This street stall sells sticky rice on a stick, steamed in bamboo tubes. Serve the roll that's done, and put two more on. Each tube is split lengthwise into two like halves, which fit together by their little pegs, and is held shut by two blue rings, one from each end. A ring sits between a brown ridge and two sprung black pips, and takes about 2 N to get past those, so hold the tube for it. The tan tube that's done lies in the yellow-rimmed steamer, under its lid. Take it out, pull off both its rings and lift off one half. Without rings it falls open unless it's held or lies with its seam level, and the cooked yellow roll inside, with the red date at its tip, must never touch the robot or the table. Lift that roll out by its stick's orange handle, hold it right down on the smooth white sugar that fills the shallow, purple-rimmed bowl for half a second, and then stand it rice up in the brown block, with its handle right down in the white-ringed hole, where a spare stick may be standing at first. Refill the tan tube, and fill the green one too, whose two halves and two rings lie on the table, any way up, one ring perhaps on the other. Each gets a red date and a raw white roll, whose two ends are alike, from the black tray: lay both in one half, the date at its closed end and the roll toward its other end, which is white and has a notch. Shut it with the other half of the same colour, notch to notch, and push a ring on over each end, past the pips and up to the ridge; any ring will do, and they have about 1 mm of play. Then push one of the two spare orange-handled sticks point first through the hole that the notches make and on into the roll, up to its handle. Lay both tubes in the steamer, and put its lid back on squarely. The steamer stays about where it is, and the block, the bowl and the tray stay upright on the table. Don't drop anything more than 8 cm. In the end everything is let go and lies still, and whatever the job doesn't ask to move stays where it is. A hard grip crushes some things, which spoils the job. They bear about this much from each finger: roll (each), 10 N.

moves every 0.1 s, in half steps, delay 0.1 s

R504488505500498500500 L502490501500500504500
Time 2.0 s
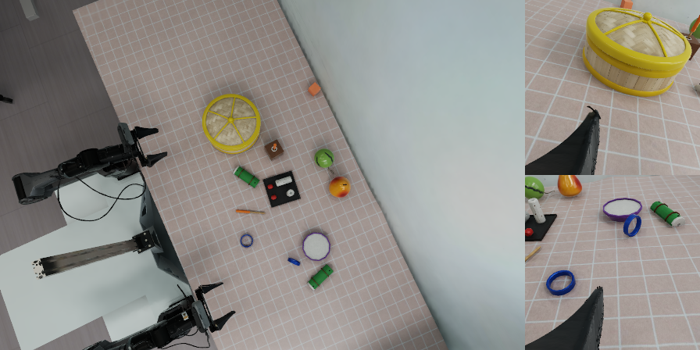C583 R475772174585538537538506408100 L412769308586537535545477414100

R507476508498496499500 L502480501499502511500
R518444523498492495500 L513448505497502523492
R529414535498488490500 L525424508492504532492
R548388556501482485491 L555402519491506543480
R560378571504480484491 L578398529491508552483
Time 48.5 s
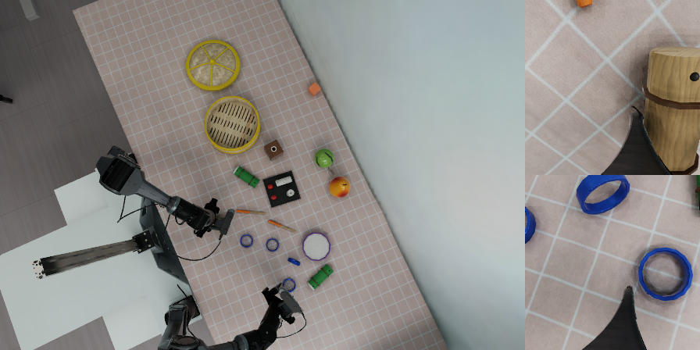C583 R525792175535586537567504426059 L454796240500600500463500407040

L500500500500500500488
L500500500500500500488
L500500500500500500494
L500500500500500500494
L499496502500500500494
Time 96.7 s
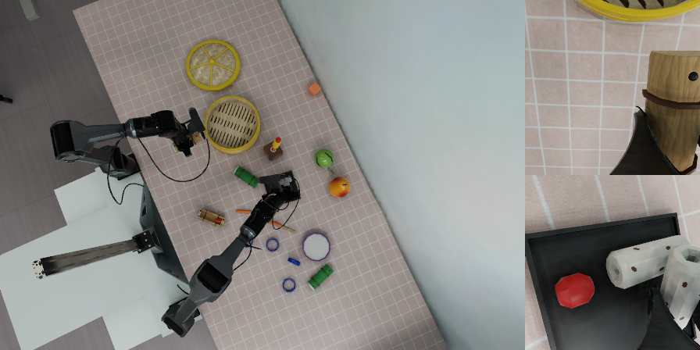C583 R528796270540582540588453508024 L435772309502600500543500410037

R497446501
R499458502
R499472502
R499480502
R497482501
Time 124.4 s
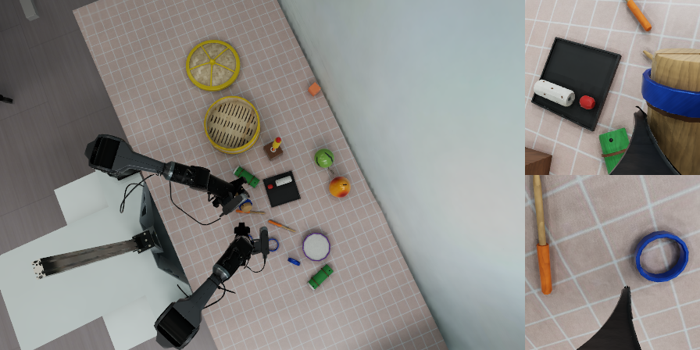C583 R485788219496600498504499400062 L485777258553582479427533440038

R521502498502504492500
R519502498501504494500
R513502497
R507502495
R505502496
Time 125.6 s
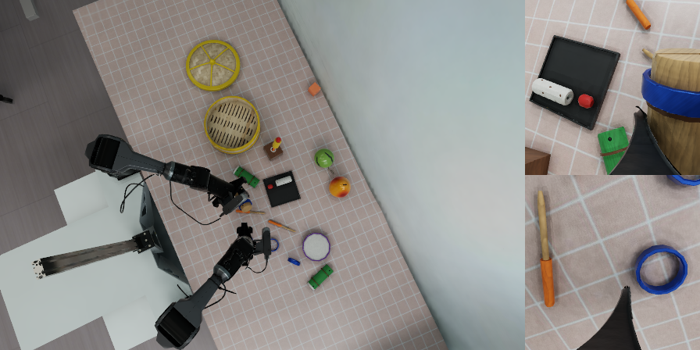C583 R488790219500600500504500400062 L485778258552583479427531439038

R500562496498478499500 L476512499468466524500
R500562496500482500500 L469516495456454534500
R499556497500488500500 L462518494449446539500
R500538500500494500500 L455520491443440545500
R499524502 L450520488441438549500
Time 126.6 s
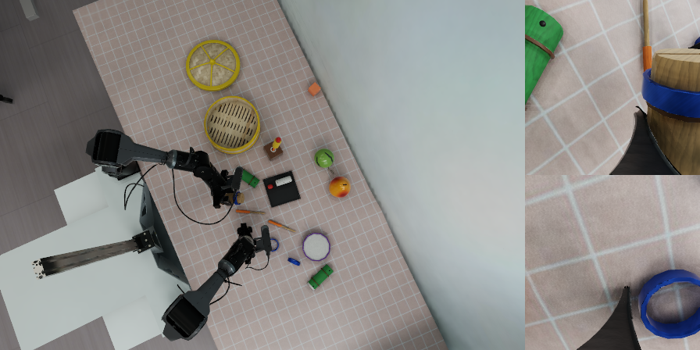C583 R488802218500600499513499401062 L473782257531583454493454411038

R496502498500498500494 L459498479439440557500
R496502498500498500488 L462494478439442557500
R498502499500498500488 L464492477439444558500
R497502501500498500488 L468490479439446558500
R497502501499500502488 L470488480438446560500
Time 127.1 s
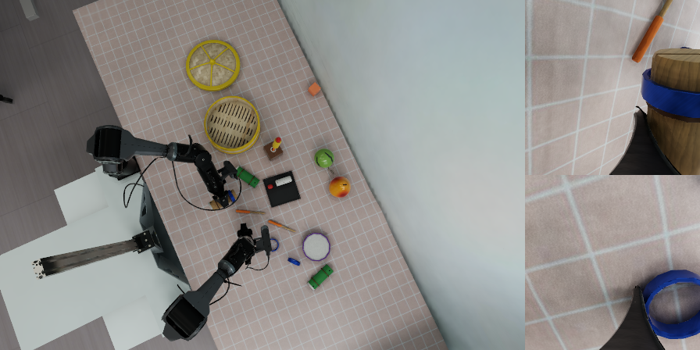C583 R488802218500600499514499401048 L468782255526572435548432445038

R497502501499500502494 L473488482438446560500
R497502501500500500494 L475486483438448560500
R497494501500500500494 L479484485439452557500
R497486501499500502504 L482482486444458552500
R498466499 L486484488456470538500
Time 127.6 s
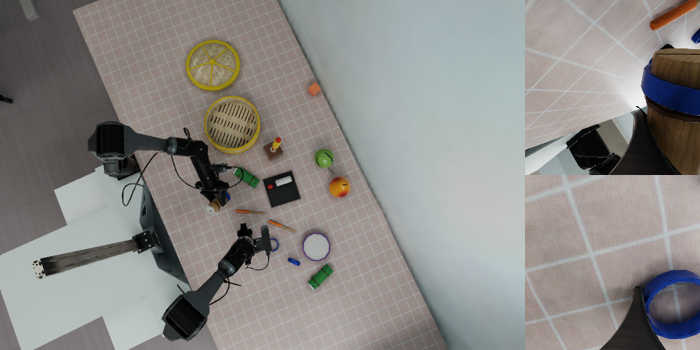C583 R488802217500600499514499401048 L464779253530552420587450500038

R500444500 L489488490467480528500
R494418508505494496500 L489492490478490516500
R490398515509488491500 L488494492486496509500
R480388526516472481500 L488496492491500504500
R471386535520458474500 L488498492492500503500
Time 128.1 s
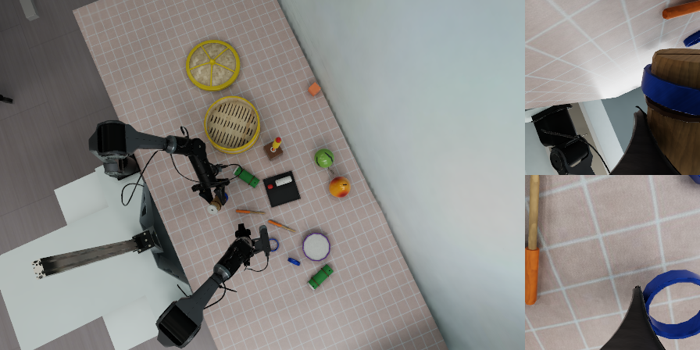C583 R487790219503600502520502402048 L464778253533546418591460514038

R457382543522442466500 L488496492492500503500
R446382544521434464500 L490496493494502504500
R437388549519426463500 L492496494
R433392551518422460500 L496498495
R428406553515420458500
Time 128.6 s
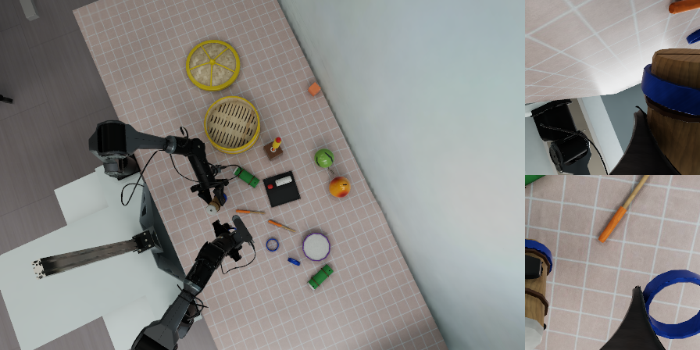C583 R475768229520596522564505423048 L463778252532544416591462515038

R427416555512418459500
R426438552507420461500
R425452549503422463500
R439474545501436471500
R453492539498450477500
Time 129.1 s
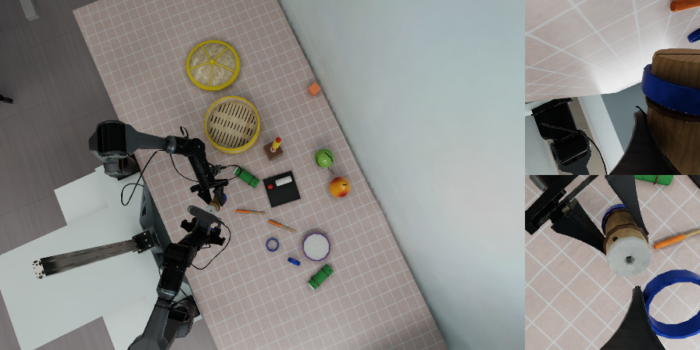C583 R461760238524590536593489465048 L463778252532544416591462515038

R479504532501470485500
R499516529500484491500
R506516523501494494500
R507510517
R505500512
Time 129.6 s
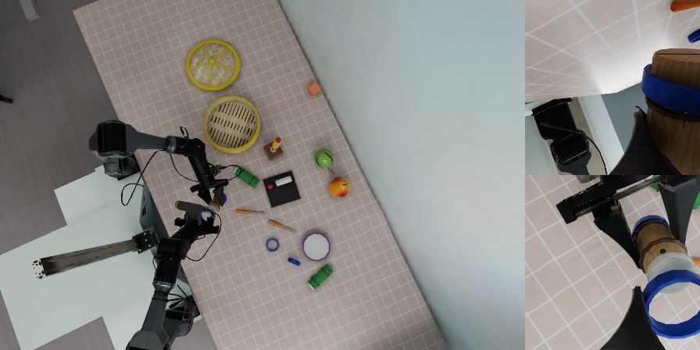C583 R457764244524589538597481483048 L463778252532544416591462515038

R505494507
R504492506
R503490504
R503492504
R503492504
R503492504
R503492504
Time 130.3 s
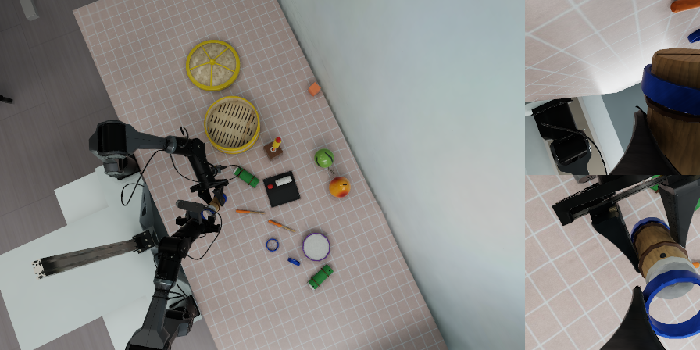C583 R458764244525589539597480484048 L463778252532544416591462515038

R501494503
R501494503
R501494503
R501494503
R499494502
R499496502
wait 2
R501498503
R502500505
R503504511
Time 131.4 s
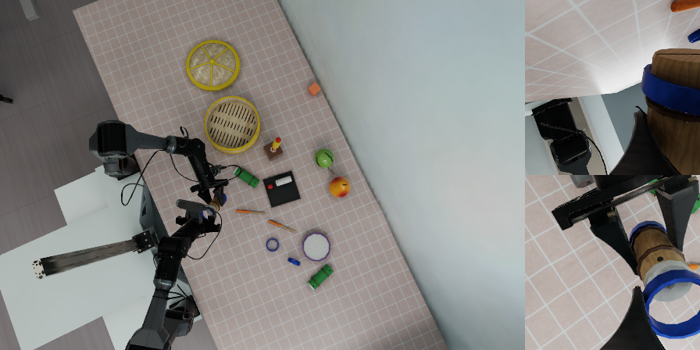C583 R458763245525588540597480483048 L463778252532544416591462515038

R504510513
R505516516
R503518515
R505516512
R504516509
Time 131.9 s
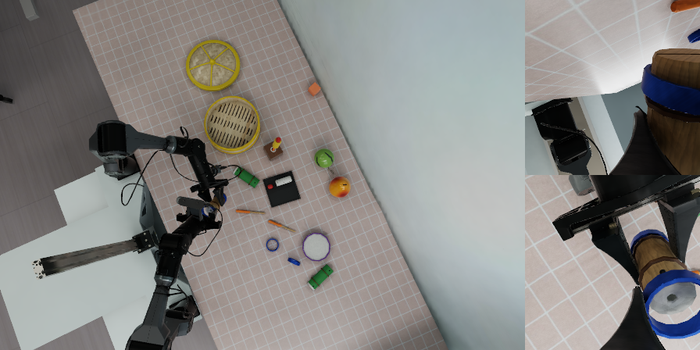C583 R458764248525588540597480483048 L463778252532544416591462515038

R505514507499500502500
R504512505
R505512503
R502510501
R501512498
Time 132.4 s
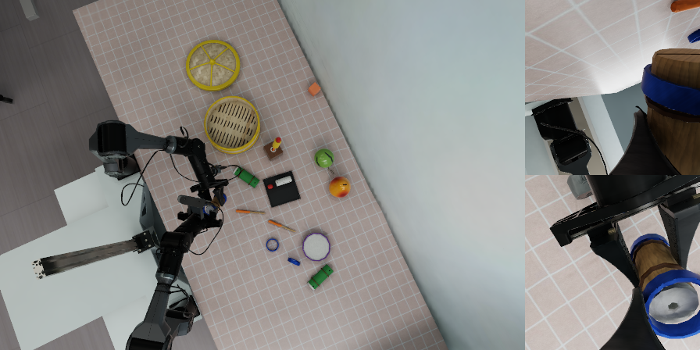C583 R459765249525588541597480483048 L463778252532544416591462515038

R500512496
R500516491
R502520487
R502522487499502502500
R501518489502502501500
R502518496506500501500
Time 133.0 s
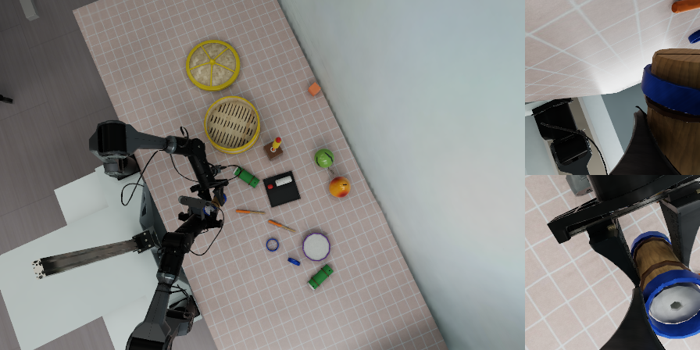C583 R459767248525588541597481483048 L463778252532544416591462515038

R504518502511500501500
R505524507513498500500 L502496501
R505528512513498500500 L501496498
R504524513514498498500 L501496498
R504524513513498497500 L501496498
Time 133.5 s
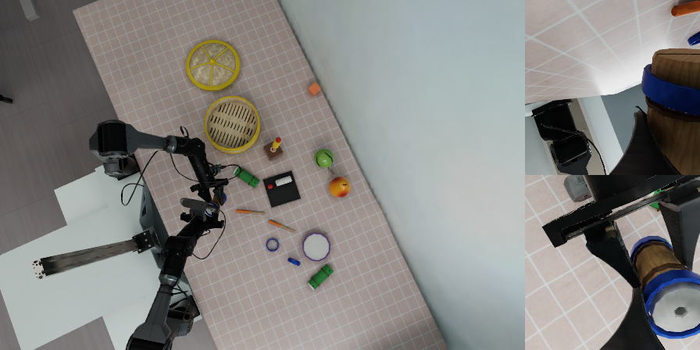C583 R460770250525584548597482482048 L463779253532545417591463515038

R504520513510498498500 L501496498
R503518511507498499500 L501496498
R501514507 L501496498
R500510504 L501496498
R501508503 L501496498
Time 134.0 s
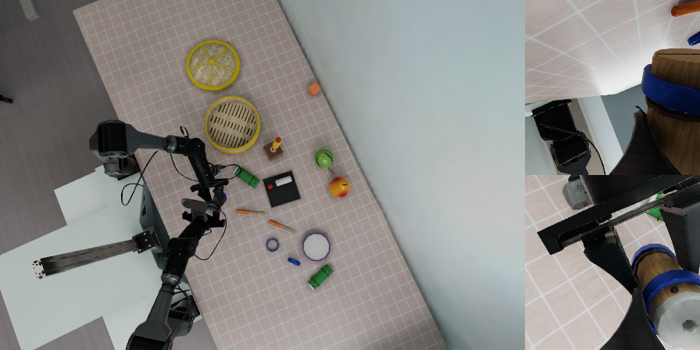C583 R460772251526581553597481482048 L463779253532545417591463515038

R501508503 L501496498
R499508502
R499508502
R499508502 L501496498
R499506502 L499496497
R499506502 L499496497
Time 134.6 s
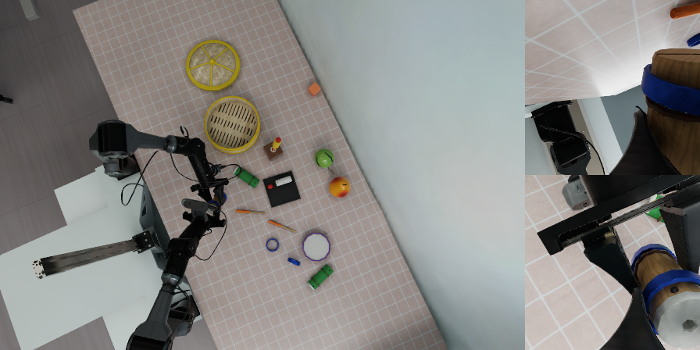C583 R461772251526580554597481482048 L463779253533545417591462515038

R499504502 L499496497
R498504499 L499494497
L500494496
L500494496
R500502500499500502516 L500496496
R500504500499500502516 L497496496
R499502497499500502510
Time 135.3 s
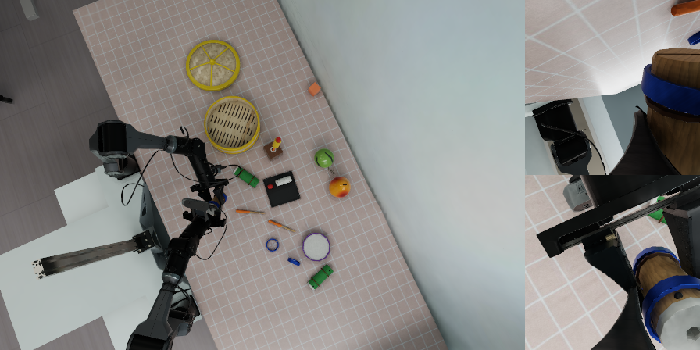C583 R461773252525580554597482482058 L463778252531544416592462514038

R500498496 L504504506
R500498496 L504504506
R500498496 L504504506
R496492491 L502504505
R493486487 L502504505
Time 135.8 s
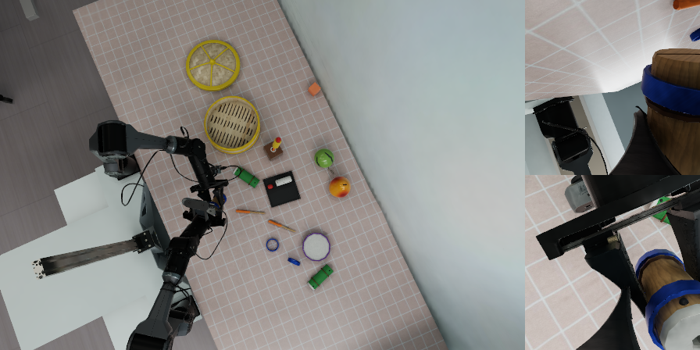C583 R460773252525580554597482482063 L463778252531544416592462514038

R489464474 L502504505
R487444464 L502506505
R500426462505512503500 L500508504
R515416467512522504500 L500506504
R541414481518542509496 L499506502
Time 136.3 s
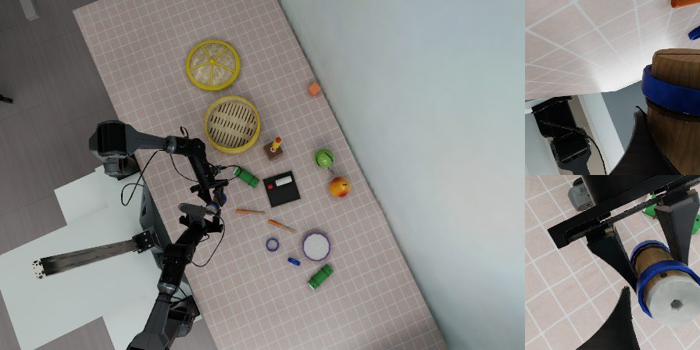C583 R460763247526579555596484478063 L463777252532544416591462515038

R562418489520556515495 L499506502
R586434490519574519488 L499506502
R599448488519582521491 L499504502
R605476484515590523488 L497504501
R607500481510592523490 L498504499
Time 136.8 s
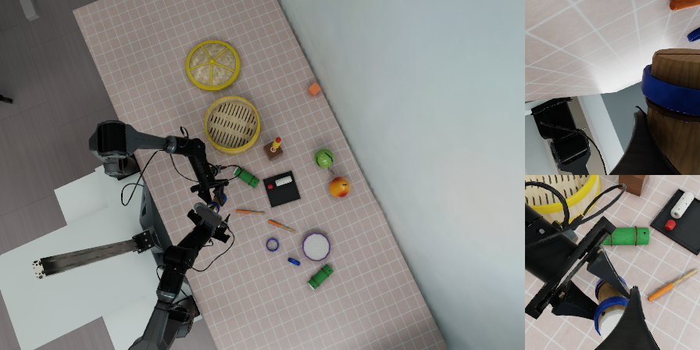C583 R472752246539576551579500439049 L463778252532544416591462515038

R608530477505594521488
R609548475502596519490
R609572473497596514489
R606588469493596510493
R600604468489592503500
